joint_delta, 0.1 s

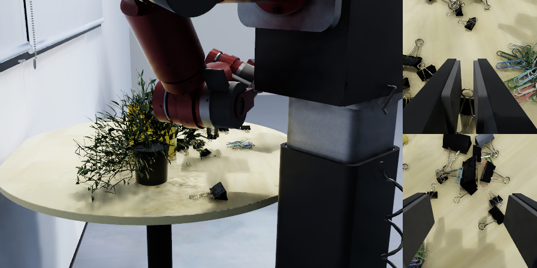R joints 139 -79 36 84 30 -78 -141, 514 -252 92, 48 23 -85, 28 -96 -10, 60. L joints -105 -124 153 -57 22 56 -25, 455 -91 56, 50 -45 -74, -72 -69 -7, 10. Camera -503 771 411, 73 -63 -28, -65 -76 0

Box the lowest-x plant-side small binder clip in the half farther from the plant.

R500500500500500500500501 L492503514482516525508490
